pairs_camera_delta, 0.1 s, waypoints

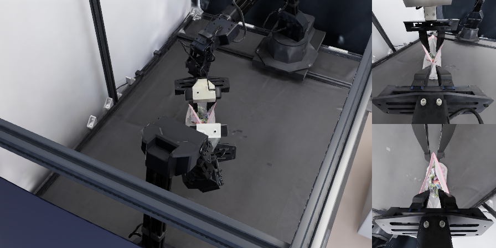R 47 -45 1210, 3 72 69, -100 5 -1, 24. L 52 27 1155, -2 -54 84, 100 -2 1, 11. Camera 982, -1 -67 -74

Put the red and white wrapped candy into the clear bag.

R: position x=-2 y=-23 z=-27 rotation rx=-0.6 ry=-0.3 rz=+0.6 grip=+5 | L: position x=+0 y=+0 z=+0 rotation rx=+0.5 ry=+0.2 rz=+0.1 grip=+39
